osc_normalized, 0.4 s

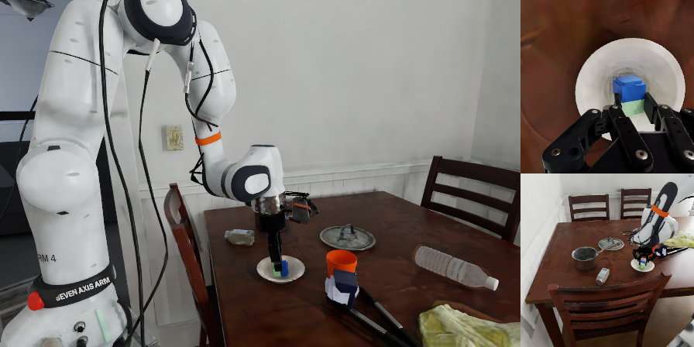R 458 -114 42, 7 -9 -99, -78 -62 0, 34. Camera -110 -617 494, 69 69 -23, 70 -71 -3

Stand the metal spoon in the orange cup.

[0.006, 0.010, 0.003, 0.008, 0.011, 0.002, -0.08]
